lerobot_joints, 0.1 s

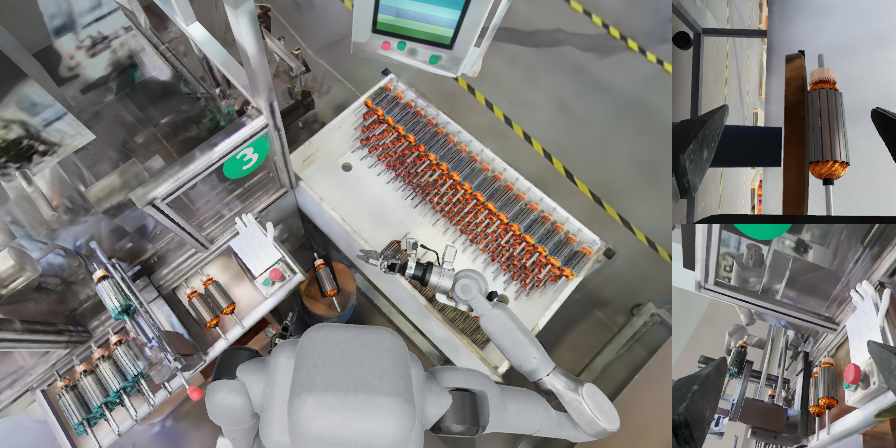R joints -71 21 20 127 116 -31 -21, 327 -21 527, 22 97 -3, 42 -12 -90, 88. L joints -90 84 152 -48 -82 5 72, 224 184 41, 97 -24 0, 0 0 100, 88. Camera 73 28 1475, 33 2 -94, 9 -100 1
{"right_j1.pos": -71.0, "right_j2.pos": 20.9, "right_j3.pos": 19.5, "right_j4.pos": 126.9, "right_j5.pos": 116.4, "right_j6.pos": -31.2, "right_j7.pos": -21.3, "right_grip.pos": 100, "left_j1.pos": -90.5, "left_j2.pos": 84.0, "left_j3.pos": 152.4, "left_j4.pos": -48.3, "left_j5.pos": -82.2, "left_j6.pos": 5.3, "left_j7.pos": 71.9, "left_grip.pos": 100}

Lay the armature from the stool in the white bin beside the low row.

{"right_j1.pos": -62.6, "right_j2.pos": 17.3, "right_j3.pos": 7.9, "right_j4.pos": 127.8, "right_j5.pos": 124.5, "right_j6.pos": -32.6, "right_j7.pos": -16.8, "right_grip.pos": 100, "left_j1.pos": -90.5, "left_j2.pos": 84.0, "left_j3.pos": 152.4, "left_j4.pos": -48.3, "left_j5.pos": -82.2, "left_j6.pos": 5.3, "left_j7.pos": 71.9, "left_grip.pos": 100}
